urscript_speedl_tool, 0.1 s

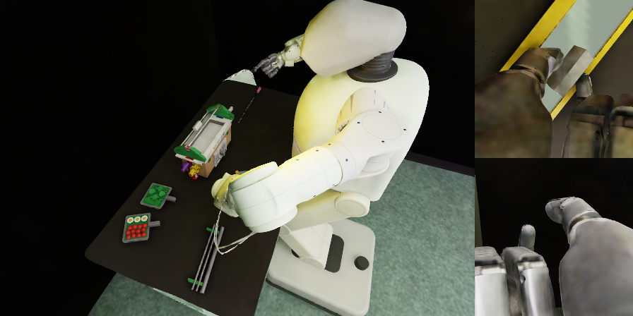R 101 647 1144, -65 -14 -74, 45 -86 -24, 24, tips -31 -80 198, -27 -108 198, -15 -76 100, 4 -80 92, 22 -87 79. L 61 846 540, -12 77 62, 98 -1 20, 26, tips -33 87 194, -32 119 193, -12 79 98, 5 80 91, 24 86 80. Camera 863, 0 76 65, 100 0 0

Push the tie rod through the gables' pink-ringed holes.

speedl(in_tool([0.000, 0.000, 0.000, 0.00, 0.00, 0.00]), a=5) # right
rq_move(184) # right
set_thumb([0.000, 0.000, 0.000]) # right
set_index([0.000, 0.000, 0.000]) # right
set_middle([0.000, 0.000, 0.000]) # right
set_ring([0.000, 0.000, 0.000]) # right
set_little([0.000, 0.000, 0.000]) # right
speedl(in_tool([0.010, 0.003, -0.102, 0.00, 0.00, 0.00]), a=5) # left
rq_move(180) # left
set_thumb([0.000, 0.000, 0.000]) # left
set_index([0.000, 0.000, 0.000]) # left
set_middle([0.000, 0.000, 0.000]) # left
set_ring([0.000, 0.000, 0.000]) # left
set_little([0.000, 0.000, 0.000]) # left
